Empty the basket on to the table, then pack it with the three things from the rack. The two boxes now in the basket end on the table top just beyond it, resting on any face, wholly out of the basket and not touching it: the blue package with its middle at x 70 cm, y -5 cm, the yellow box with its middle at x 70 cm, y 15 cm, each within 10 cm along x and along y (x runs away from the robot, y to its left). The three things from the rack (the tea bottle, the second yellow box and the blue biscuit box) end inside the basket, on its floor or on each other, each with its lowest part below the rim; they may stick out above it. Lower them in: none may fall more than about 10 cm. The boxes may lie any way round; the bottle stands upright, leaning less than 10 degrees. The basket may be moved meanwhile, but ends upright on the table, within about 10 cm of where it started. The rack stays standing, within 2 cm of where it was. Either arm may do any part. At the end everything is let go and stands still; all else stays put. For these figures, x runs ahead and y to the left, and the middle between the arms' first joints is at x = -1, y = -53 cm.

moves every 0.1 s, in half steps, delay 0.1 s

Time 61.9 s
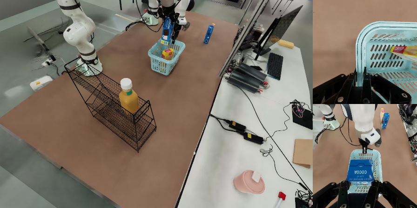C554 R538620505519585549591504459053e405555487 L559682549496600492454491412018e545579667

R551608586518510491490
R540648553511508495490
R527680521505508497490
R521696503502506496490
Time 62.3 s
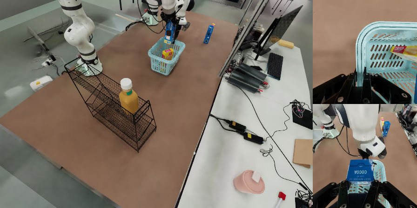C554 R544637521522580557591505458053e412557488 L559682549496600492454491412018e545579667

R518698498500506496490
R515696498500506496490
R520670513498506497490
R527644525498506497490
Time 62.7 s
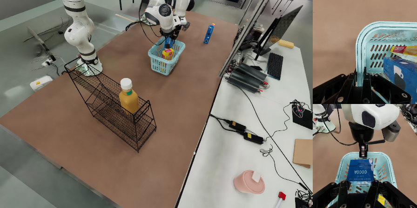C554 R545663522522579557590506457053e421560487 L559682549496600492454491412018e545579667

R536604539498506497490
R540576546498506497490
R539552537500504496490
R536542525499506494490
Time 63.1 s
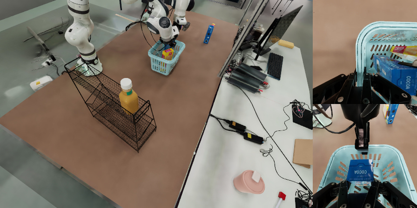C554 R547679529522579557590506457053e431565487 L559682549496600492454491412018e545579667

R530528507500506496490
R525518494500506496490
R520508490500506496490
R519504488500506496490
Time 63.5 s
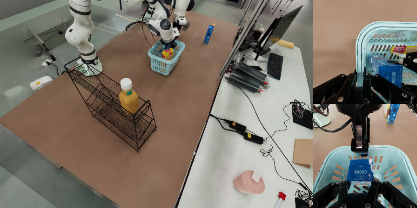C554 R549683532522579557590506457053e434568488 L559682549496600492454491412018e545579667

R516504488498506497490
R514504489498506497490
R513506487498504497490
R513506487498504497490
R513506487498504497490
R513506487498506497490
R513506487498506497490
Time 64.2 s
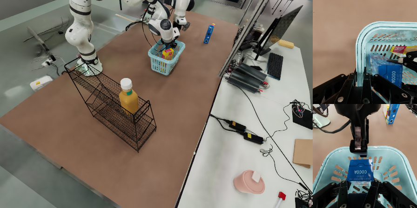C554 R550683532523579557590505457053e435568488 L559682549496600492454491412018e545579667

R510506489
R509506492
R509506492
R507506493
R507504493
R507504493
R507504493
R507504493
R507504493
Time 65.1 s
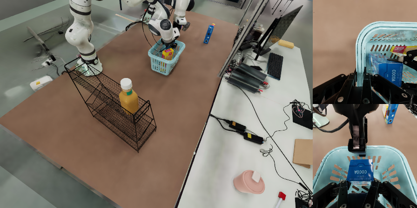C554 R550683532523579557590505456053e435568488 L559682549496600492454491412018e545579667

R506504494
R502504496
hold
hold
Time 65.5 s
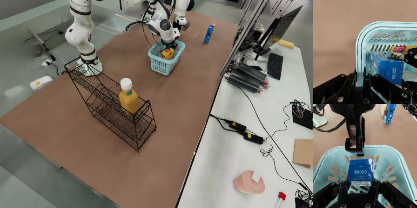C554 R551683531525579556589504455053e435568488 L559682549496600492454491412018e545579667

hold
hold
R497502499500498500523
R497502499500498500523
R499500498500500500523
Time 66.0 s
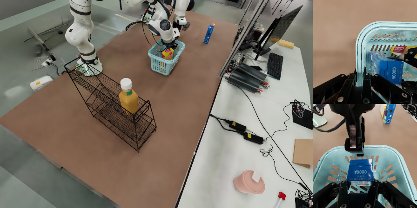C554 R552683531525579556589504455056e435568488 L559682549496600492454491412018e545579667

R498500497500500500517
R498498497500500500507
R496498498
R495484496
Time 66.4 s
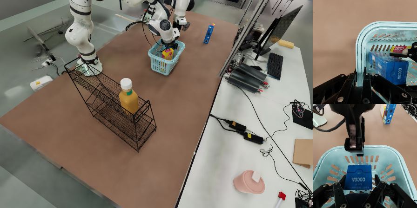C554 R552683531525579556589503455076e435568488 L559682549496600492454491412018e545579667

R493472493
R491430485
R485390476
R462350458
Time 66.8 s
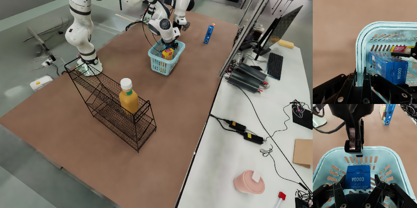C554 R553680530527578556589502455076e433567488 L559682549496600492454491412018e545579667

R440326441500500507500
R410324419498500508500
R387332405497500511500
R374350392497506511500
